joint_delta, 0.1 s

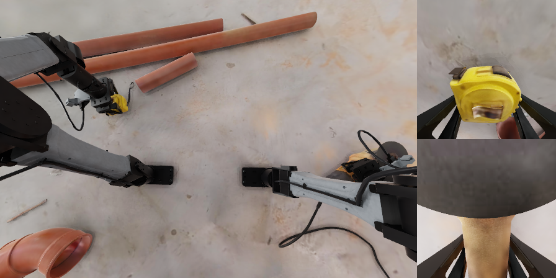R joints -91 92 48 -34 -12 -32, 31 -526 35, 21 -21 -96, -84 -54 -7, 53. L joints 28 108 70 -56 0 -82, 276 373 35, -8 -4 -100, 94 33 -9, 74. Camera 56 -5 549, 16 1 -99, 2 -100 -1

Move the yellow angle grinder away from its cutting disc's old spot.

R500461520505489499460 L501475518497500501460
